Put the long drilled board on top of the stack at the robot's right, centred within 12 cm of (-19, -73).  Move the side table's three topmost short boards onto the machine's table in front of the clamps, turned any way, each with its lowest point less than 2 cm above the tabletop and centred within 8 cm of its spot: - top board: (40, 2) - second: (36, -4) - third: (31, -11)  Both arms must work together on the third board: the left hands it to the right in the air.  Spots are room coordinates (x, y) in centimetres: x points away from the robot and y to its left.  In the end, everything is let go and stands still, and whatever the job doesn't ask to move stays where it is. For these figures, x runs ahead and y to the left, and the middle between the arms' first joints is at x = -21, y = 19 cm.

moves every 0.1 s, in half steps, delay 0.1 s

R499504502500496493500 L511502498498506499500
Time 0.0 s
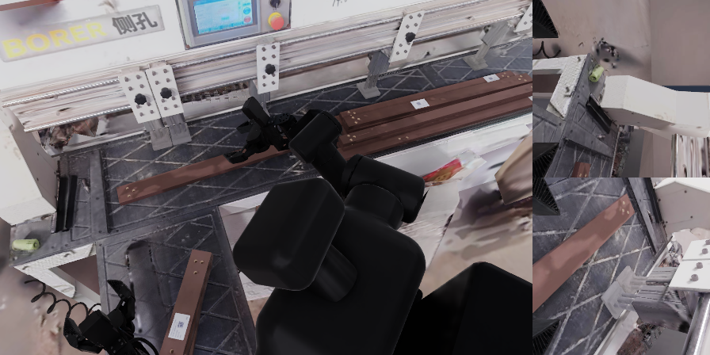C557 R470715426422558525532501595108e572703363 L391712310428526565567499574108e502706215

R500510503501494486500 L521504495496512499500
R497518508501488471500 L545510486491524499500e485470425
R495526506501484461500 L564514480488534496500e482456405
R493522513503480458500 L574516472482540497500
R493524510502480457500 L579516473482542497500
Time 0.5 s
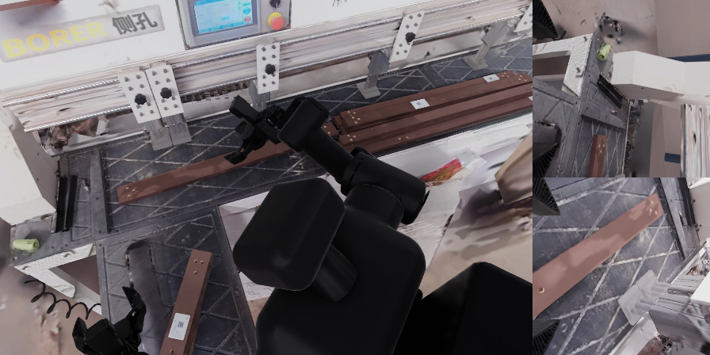C557 R470720427435574519523495597108e570695377 L402714308444532576581501559108e500700203

R497526515503482455500 L580518472482542497495
R504522525505486452500e462336631 L580518472484542495495
R507524525504482446500e432336611 L580516474484542495495
R512520538507482443500e409346585 L580516474485544497500
R511520540508482444500e392372553 L580516474485544497500
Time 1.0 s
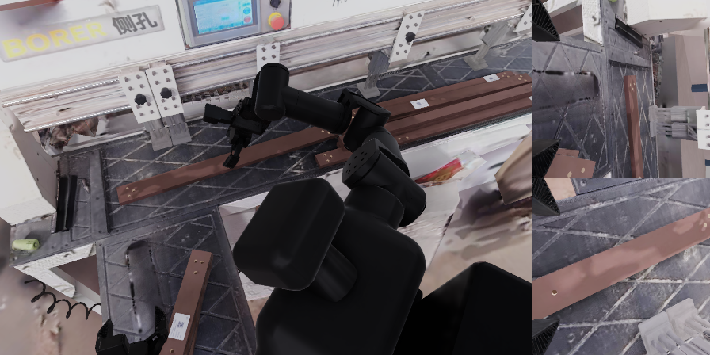C557 R469728426462592509503491600108e562669401 L423718303478545587597504523103e496686186

R506522532507480443500e379392531 L578520470484542495500
R504522532507480443500e370402512 L574518472485540497500
R500520530508478444500e363410494 L572516476485540497500
R501518533509476447500e362422476 L552514483488528499500
R500516534509478447500e365440458 L531510488493516500500
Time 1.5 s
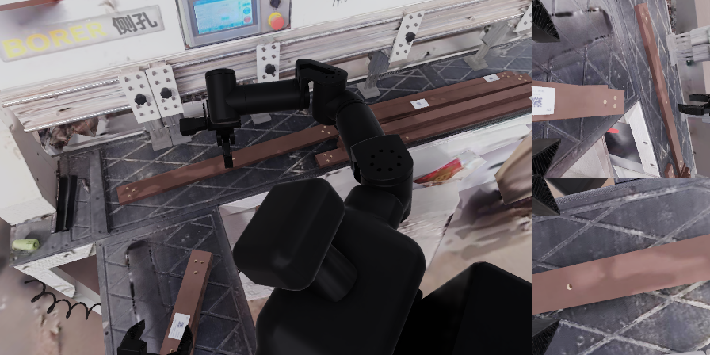C557 R470735429501600506482494598108e536649406 L442721297511555582599501486102e489675178

R501514533508480451500 L516504495496508499500
R498518526507480456500 L504500498
R502514521506486467500
R499510514506490477500
R503504510504496488500
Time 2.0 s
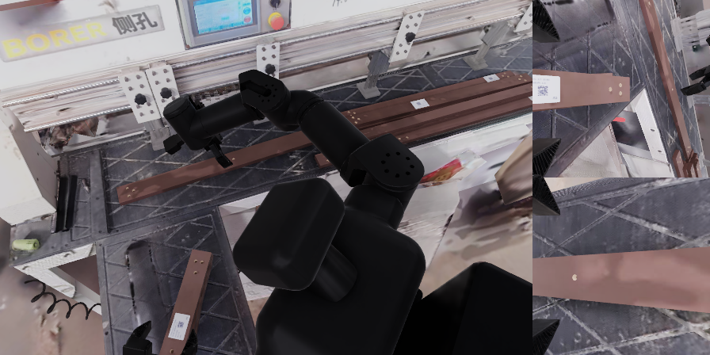C557 R469739434535593512465501594108e510643394 L445722296515558580598500481102e487673177

R503504502
hold
hold
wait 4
R503510502 L500512503500500500495
R506520505 L501522506500500500495
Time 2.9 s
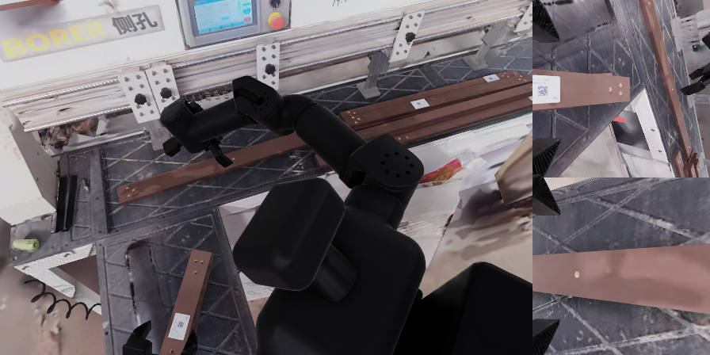C557 R470740435538591514464501593108e507645391 L445723296515558580598500481102e486673177

R511540508500500500493 L502544511501500498489
R516552512499500502493 L503558517501498498491
R519554509500502500490 L504558515501498498490
R520546507500502500493 L505548514500500500494
R513534502500500500494 L503536510500500500495
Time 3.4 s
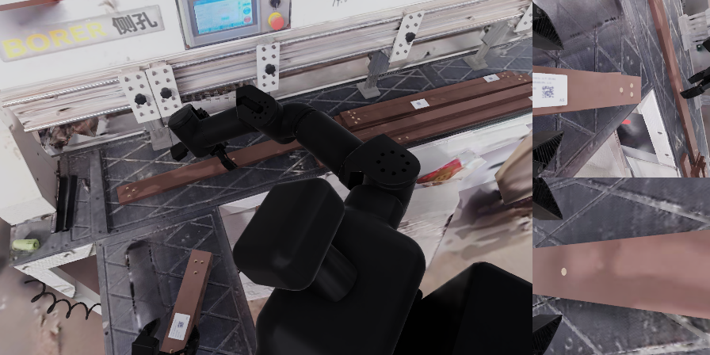C557 R473751437538591515464500593099e508652390 L445735299515558580598501481088e484676179

R510524500 L504526508
R506512502499502502460 L501516506501500498460
R502504501499502502460 L500506503501500498460
R499500502500500500460 L500500503500500500460
R498500499500500500476 L502500501500498500478
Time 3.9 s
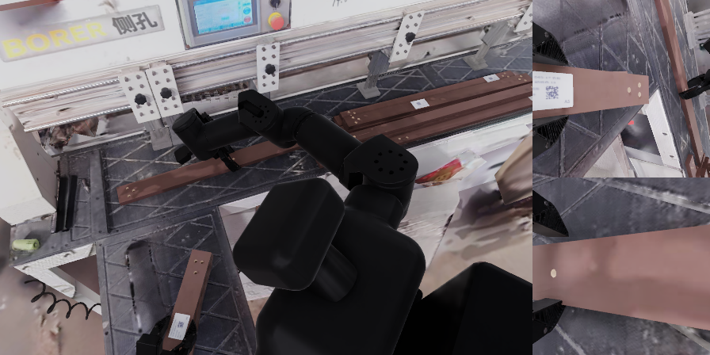C557 R475754438538591514464500593069e509654390 L445738300515558580598501481058e484678180

R500502497500500500483 L502500501500498500482
R498502499500500500483 L502502501501500498482
R498500499500500500483 L502502501501500498482
R500494497 L500494500
R500486497 L503486500
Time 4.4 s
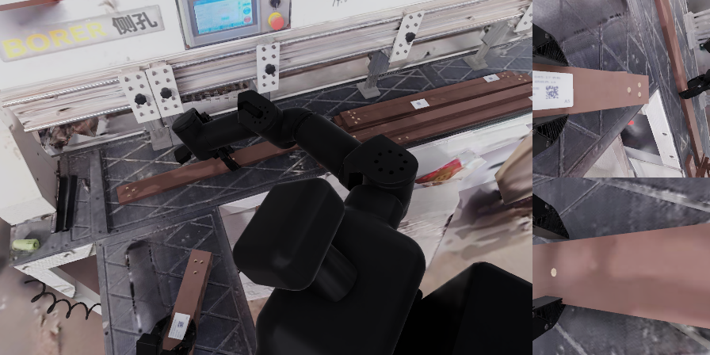C557 R475754438538591514464500593066e508654390 L445738300515558580598500481057e484678180

R497464498 L502468501
R495442504 L503452502
R489420509 L500458503
R489410509 L502472501
R487416508 L502486501
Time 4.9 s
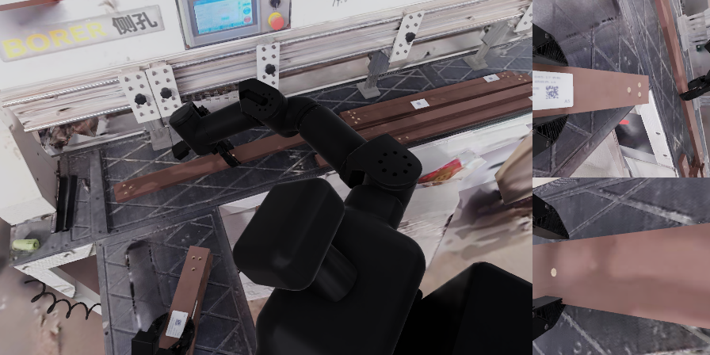C557 R475744436539591513464502593066e510647393 L445731300515558580598500482057e484677179

R489426509 L503492502
R493448507 L503496502
R494462508 L502498501
R495478506
R495486506
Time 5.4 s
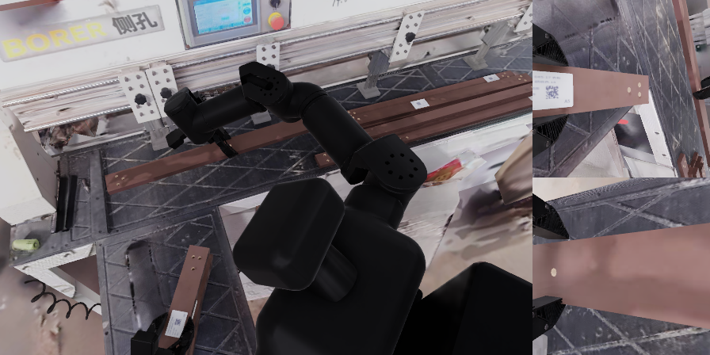C557 R473732436539591514464502593066e512638396 L445730300515558580598500481057e484676179

R496490505 L502496501
R496492505 L502496501
R496492505
R496492505
R496492505
R496492505
R496492505
R496492505
R498494503
hold
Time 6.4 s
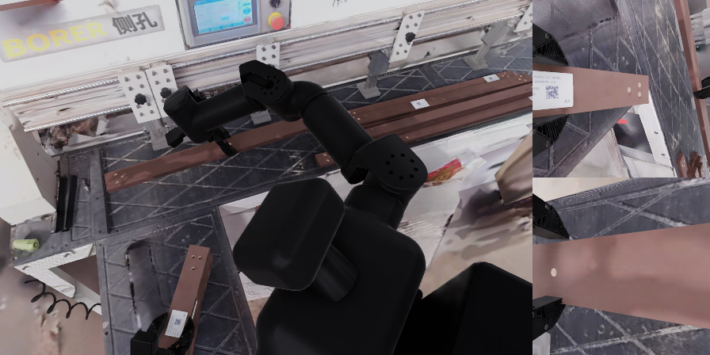C557 R473731437539591514464501593066e512637396 L445729300515557581598500481057e484676179

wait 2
R508498503
R516500502
R538500505
R555500506499502502490
R585498510497506500490
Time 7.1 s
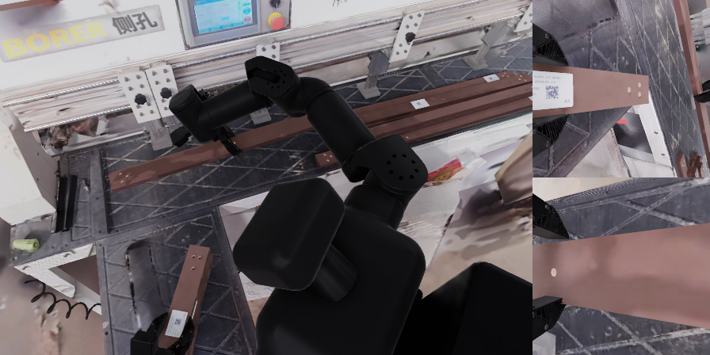C557 R479731438538591515464500593066e518636399 L445729300515557581598500481057e484676179

R601498511
R615500515500504500490
R624500516
R627500518498504499490
R625500522
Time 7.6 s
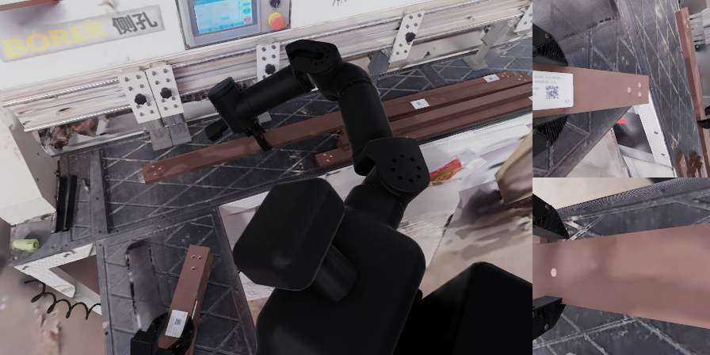C557 R506731442539591513467500594066e541632408 L446729300515557581598500481057e484676179

R624500526
R624500526499502502490
R624500526 L496502512500498500490
R623500528 L494502523500496500490
R622502529 L487502552500490500490
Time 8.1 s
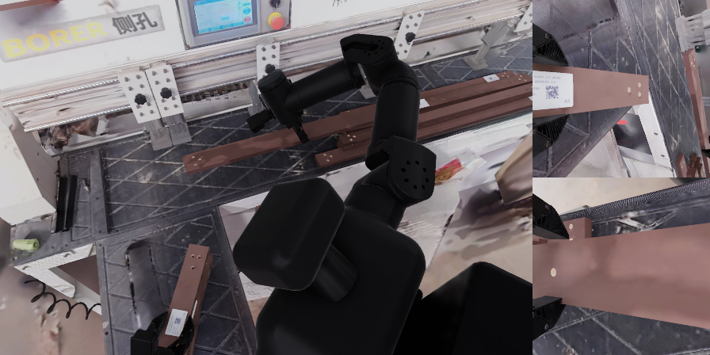C557 R537731449539591513468500595066e571632408 L445730301514557581598500482057e483678181

R621502531 L480502575500486500490
R618504529 L475498606502484501490
R621506531 L469498624502480501490
R628508531498506503490 L467496634503480502490
R627500536e560512447 L465498633503480502490
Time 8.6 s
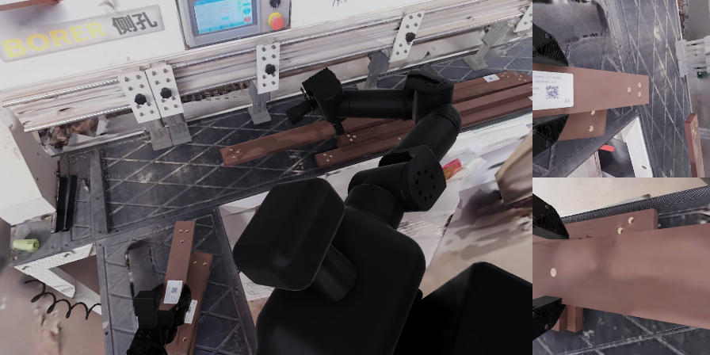C557 R567731458538591513467501595066e601649395 L439732323502558581600500498057e475692197

R627498536e548492458 L465498633502478501490
R631496538 L467498634502478501490
R632498536 L468498635502478501490
R630498535 L468500633500478500490
R627496536e515480489 L469506631500482500490
